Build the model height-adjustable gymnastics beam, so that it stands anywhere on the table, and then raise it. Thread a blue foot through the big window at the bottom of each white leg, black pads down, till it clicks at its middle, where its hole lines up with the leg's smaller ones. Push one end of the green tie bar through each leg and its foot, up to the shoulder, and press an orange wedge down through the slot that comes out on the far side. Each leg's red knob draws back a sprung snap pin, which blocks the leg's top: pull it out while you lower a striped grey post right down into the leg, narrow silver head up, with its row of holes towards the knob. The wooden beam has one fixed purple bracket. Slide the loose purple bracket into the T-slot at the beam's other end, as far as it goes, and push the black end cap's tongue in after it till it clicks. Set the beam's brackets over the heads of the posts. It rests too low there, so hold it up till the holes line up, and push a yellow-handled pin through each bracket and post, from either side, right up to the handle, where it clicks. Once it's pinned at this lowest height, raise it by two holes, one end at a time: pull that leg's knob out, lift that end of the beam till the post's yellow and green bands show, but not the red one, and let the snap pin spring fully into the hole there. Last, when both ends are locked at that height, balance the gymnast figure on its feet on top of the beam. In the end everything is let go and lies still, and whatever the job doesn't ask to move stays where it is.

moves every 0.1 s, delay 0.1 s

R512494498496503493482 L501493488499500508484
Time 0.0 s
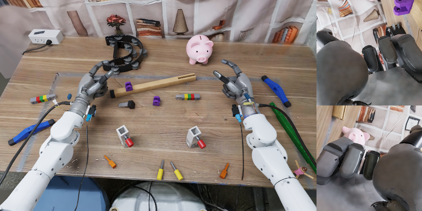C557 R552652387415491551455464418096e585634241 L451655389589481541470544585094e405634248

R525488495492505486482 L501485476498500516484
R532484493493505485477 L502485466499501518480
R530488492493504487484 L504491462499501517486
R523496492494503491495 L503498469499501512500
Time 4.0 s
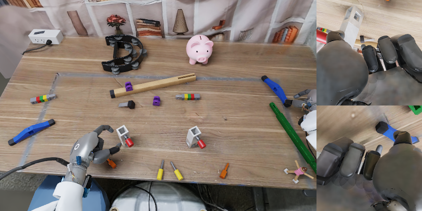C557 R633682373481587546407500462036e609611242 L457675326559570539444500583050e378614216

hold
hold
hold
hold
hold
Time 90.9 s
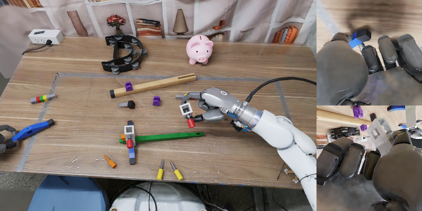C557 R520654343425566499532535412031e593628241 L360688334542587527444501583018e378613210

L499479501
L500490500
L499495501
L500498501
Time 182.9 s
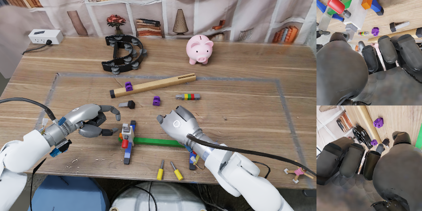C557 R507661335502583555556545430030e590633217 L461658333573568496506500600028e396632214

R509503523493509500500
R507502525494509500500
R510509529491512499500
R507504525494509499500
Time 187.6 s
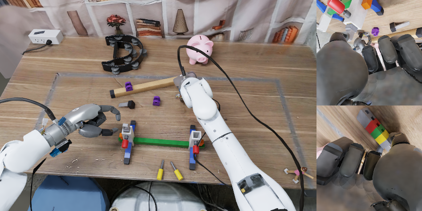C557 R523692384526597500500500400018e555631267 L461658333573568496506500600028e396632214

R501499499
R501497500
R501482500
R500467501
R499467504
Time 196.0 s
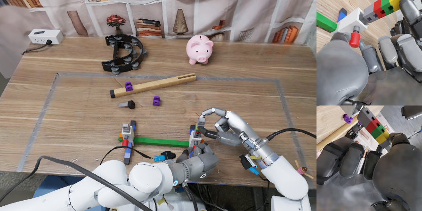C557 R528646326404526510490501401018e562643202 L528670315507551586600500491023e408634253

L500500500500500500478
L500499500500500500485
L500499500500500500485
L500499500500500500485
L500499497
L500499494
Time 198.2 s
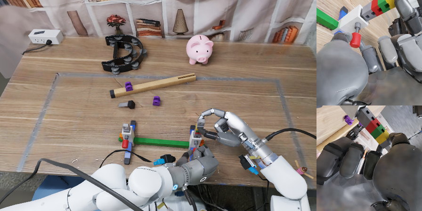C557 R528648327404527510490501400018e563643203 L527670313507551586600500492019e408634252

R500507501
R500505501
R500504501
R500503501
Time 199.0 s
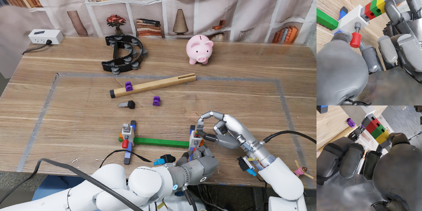C557 R528652326404527510490501400018e562643204 L527670313507551586600500492019e408634252

R500507501
R500507501
R500508501
R500510501
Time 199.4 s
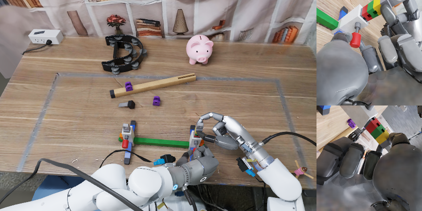C557 R528653326404527510491502400018e562643205 L527670313507551586600500492019e408634252

R500500500500500500490
R500500500
hold
hold
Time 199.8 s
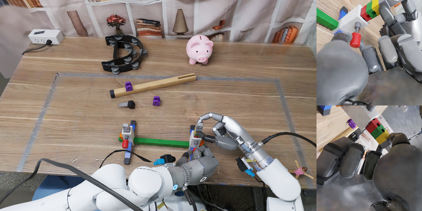C557 R528654327404527510491502400018e562643205 L527670313507551586600500492019e408634252

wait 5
R501503500
R501506500
R501507500
R500510500
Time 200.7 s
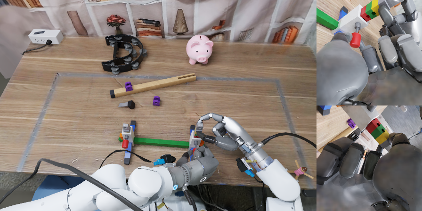C557 R528654326404526510491504400018e562643205 L527670313507551586600500492018e408634252

R500513500
R500514500
R500513500
R500507500
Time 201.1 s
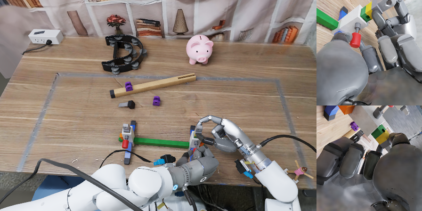C557 R528658326404527510491502400018e562643206 L527670312507551586600500492018e408634252

R500506501
R500506501
R500506501
R499506500
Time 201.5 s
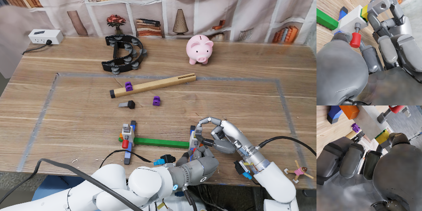C557 R528661326404527510491502400018e562644207 L527670312507551586600500492018e408634252

R499506500
R500507501
R500505501
hold
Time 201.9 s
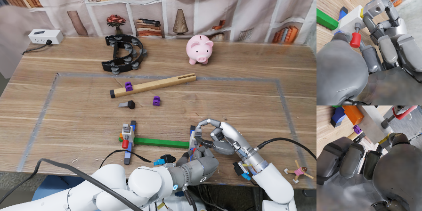C557 R529663326404527510490502400018e562644208 L527670312507551586600500492018e408634252

hold
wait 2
R500499500500500500515
R500499500500500500515
R500499500500500500512
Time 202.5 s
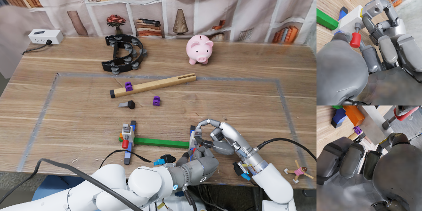C557 R528664326404526510490502400022e562644208 L527670312507551586600500492018e408634252

hold
hold
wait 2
R501499500
R502498500
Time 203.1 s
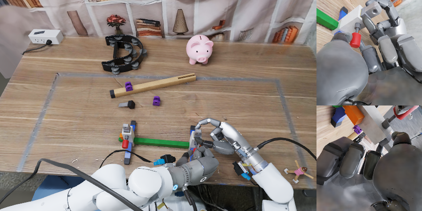C557 R529663326404526510490502400027e563644208 L527670312507551586600500492018e408634252

R512489498
R522479497
R519483498
R511491499
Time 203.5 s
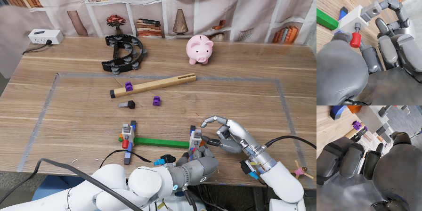C557 R534658326404526510491502400027e565643207 L527670313507551586600500492018e408634252

R504498499
R502500499
hold
hold
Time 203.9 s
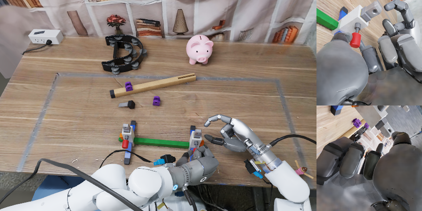C557 R535656326404526510491503400027e566643206 L527670313507551586600500492018e408634252

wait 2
L501500504
L501500507
L500500506500500499518
L500500503500500499518
L500500501500500500513
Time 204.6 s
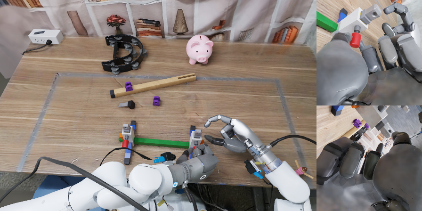C557 R535656326404527510491502400027e566643206 L528670314507551586600500492024e408634252

L499502500
hold
L499502500
hold
L499500499
L499498498
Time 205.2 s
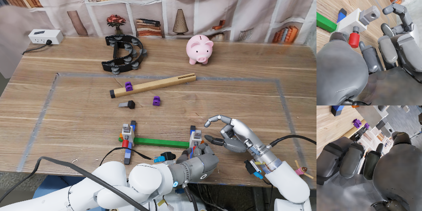C557 R535656326404526510491502400027e566643206 L528670314507551586600500492031e408634253

L500485491
L499473485
L501475488
L501485494
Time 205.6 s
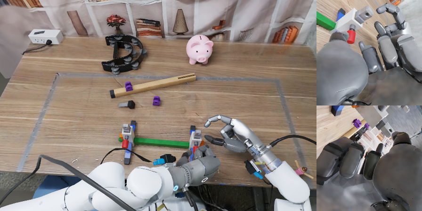C557 R535656326404526510491502400027e566643206 L527664310507551586600500492031e408634253

L500495498
L501498499
hold
hold
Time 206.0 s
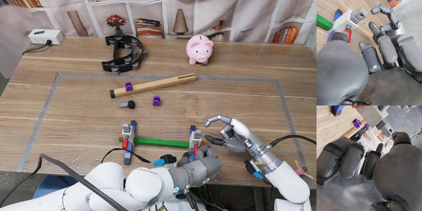C557 R535656326404526510491502400027e567642206 L527662310507551586600500492031e409635252

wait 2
R517483500 L490478495504495499500
R533467500 L480457490507490499500
R540462502 L477447489505490496500
R536465502 L477446494503490495500
R521481501 L477453503500490494506
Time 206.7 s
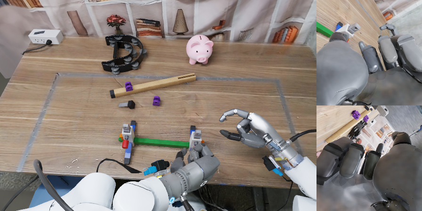C557 R547645325404526509491502400027e572641205 L519646307497545589600498504031e409636248

R507494501 L481461507497492493506
L480466511497492494500
L486476510499494496500
L486478513496494495500e501495517
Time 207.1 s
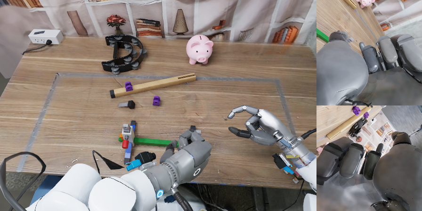C557 R550641325404527510490502400027e575640205 L512632308492550586598490515036e414638249

L484475514491493493500e500491526
L483474520493492494500
L484477523491492493506
L483479525488491491506
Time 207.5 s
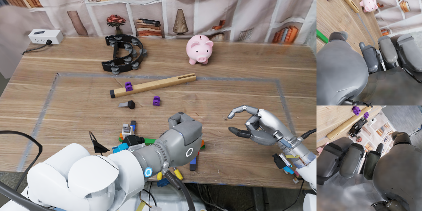C557 R550641325404526510490502400027e575640205 L507623312490561578596485524037e414635257

L481481531487489492500e483476531
L483485531485489492500e478472531
L484490533486489494500
L486493532486489494500
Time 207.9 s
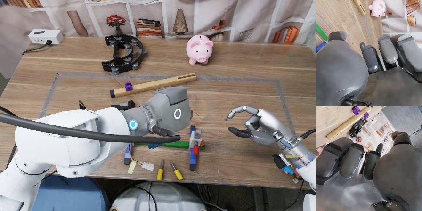C557 R550641325404526510491502400027e575640205 L501617322489578562590481540040e410627267

L488497531485488494500e488478520
L489499532485488494500e484475519
L489504533486488495500
L491508532486488495500
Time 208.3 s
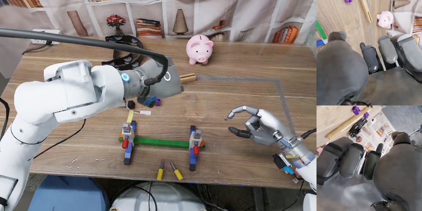C557 R550641325404526510491502400027e575640205 L497616335487590541580485558040e407619275

L493512532485487495500e495483514
L494514533486486495500e492479515
L492517534488486497500
L495520532489487497500
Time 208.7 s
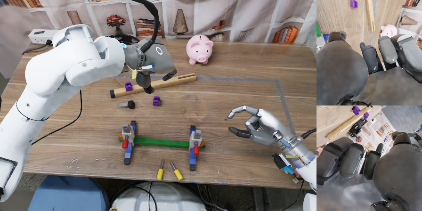C557 R550641325404526510491502400027e575640205 L495621348488597520567493574041e407614280

L497514521492491497500e497488508
L498515520493491497500e493487507
L496519527493488497500
L497520522494490498500
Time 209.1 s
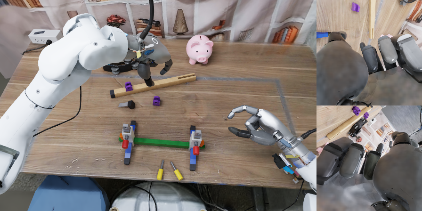C557 R550641325404526510491502400027e575640205 L494627358491599506554500584041e407610283

L498521521495490497500
L499523525495488496500e502495505
L499523522495488496500e501493506
L497525522496489498500
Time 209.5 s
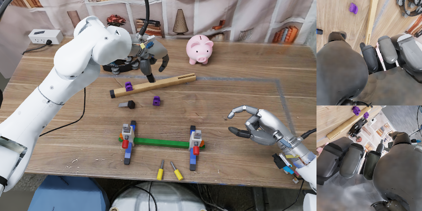C557 R550641325404526510491502400027e575640205 L494635367496600497540504591041e410611285

L498527523497488497500
L499527521497488496500
L500529520498488495500
L500531521498487495500
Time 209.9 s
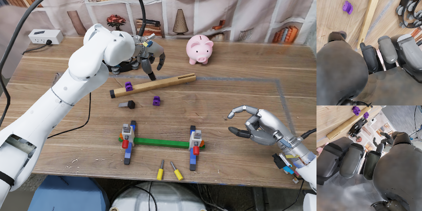C557 R550641325404526510491502400027e575640205 L493644377503600494525506597041e414612286

L500532519498488496500
L500532519500488496500
L500532519501487495500
L500532516500488495500
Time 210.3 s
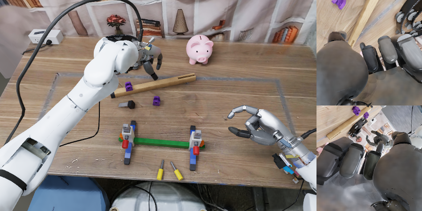C557 R550641325404526510491502400027e575640205 L494655386511599495507504600041e420616284

L500533516501489495500
L500532517502489495500
L500530513501489496500
L499520508500493498500
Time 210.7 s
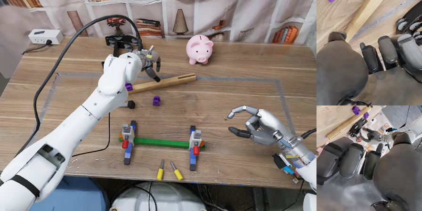C557 R550641325404526510491502400027e575640205 L495667393519598499491502600041e427620282

L499515507501494498500
L498514509502494498500
L499515506501495498500
L498513505501495498500
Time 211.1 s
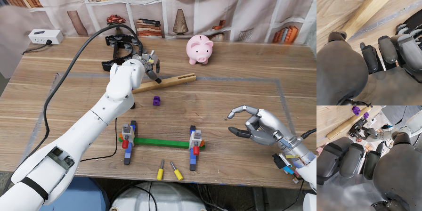C557 R550641325404526510491502400027e575640205 L495673396522597503483501599041e431622281

L499510505501496499500
L499509504501497499500
L499507504501497499500
L498508504501497499500
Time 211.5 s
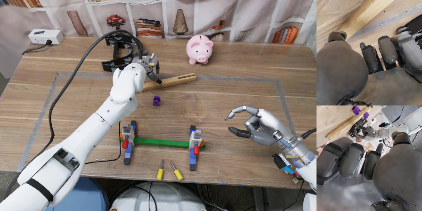C557 R550641325404526510491502400027e575640205 L495676398524597506479500598041e434623281

L499508503501497499500
L498506502
L499504501
L498501501
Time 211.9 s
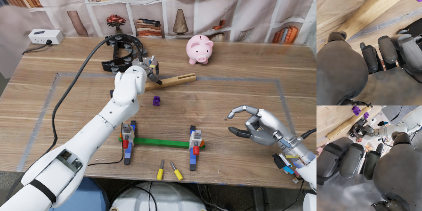C557 R550641325404526510491502400027e575640205 L495679399525596507476499597041e436623280

hold
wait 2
L502512501
L505525502500499500500
L505525499
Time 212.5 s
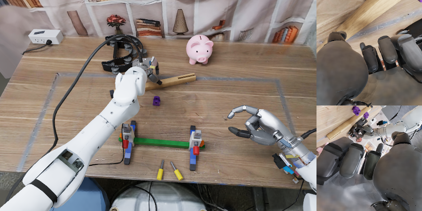C557 R550641325404526510491502400027e575640205 L496682400526596508475498597041e437623280

L503516499
L502509501
L503509500
L503509500
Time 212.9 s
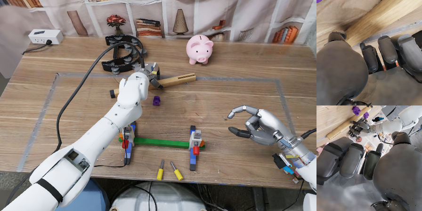C557 R550641325404526510491502400027e575640205 L497688400525596508474499597041e440623281

L503509500
L502506500500500501489
L501503500500500501489
L501500500
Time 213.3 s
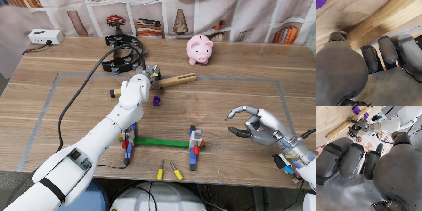C557 R550641325404526510491502400027e575640205 L498691400525597508474499597034e442622281

hold
hold
hold
L501500500500500500469
L501500500500500500469
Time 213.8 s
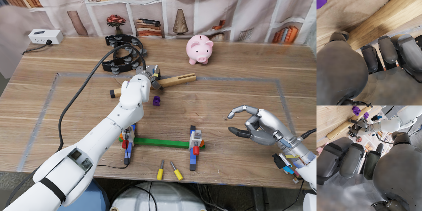C557 R550641325404526510491502400027e575640205 L498691400525597508474499597029e442622281

L500500500500500500477
L500500500500500500477
L500500500500500500477
L500498500
L500496500
L500481500
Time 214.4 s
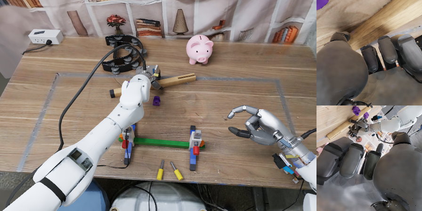C557 R550641325404526510491502400027e575640205 L498690400525597507474499597026e442622281

L499468501
L501469503
L501478502
L499490501
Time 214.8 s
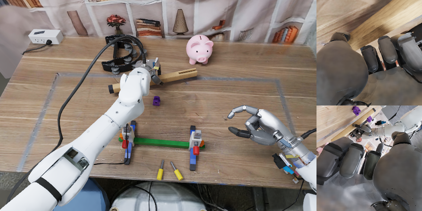C557 R550641325404526510491502400027e575640205 L498681400525597507474500597026e440622281

L499496502
L499498501
L499498501
L499498501
L499499501
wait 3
R499486493497500502505 L494493496502504498490
R497473487494500503505 L488487491505509495490
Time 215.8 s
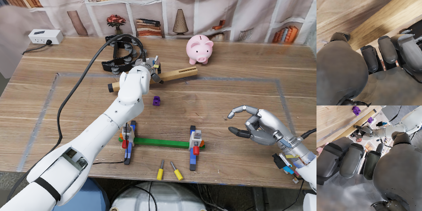C557 R550641325404526510490501400028e575640204 L498679400525596508476499597026e437623281

R495467482493499502500 L483487489505510495490
R497478488495499501500 L489493492503506497490
R490480490491498503507 L488486488503508494490
R482476489485498507507 L483478480504513489490
